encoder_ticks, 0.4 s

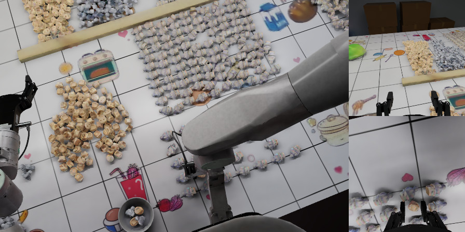R joints 87 31 -128 -113 -16 7 54, 262 -122 18, 0 0 -100, 18 98 0, 29. L joints 0 12 2 -102 -11 28 -5, 563 210 155, 95 -18 -27, -18 -98 1, 70. Camera 110 7 877, 34 -13 -93, -36 -93 0
3039,2404,593,762,1863,2131,2658,29,2043,2181,2074,885,1921,2365,1987,70

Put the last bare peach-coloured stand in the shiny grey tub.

3036,2402,591,765,1862,2131,2656,26,2043,2181,2074,885,1921,2365,1987,70
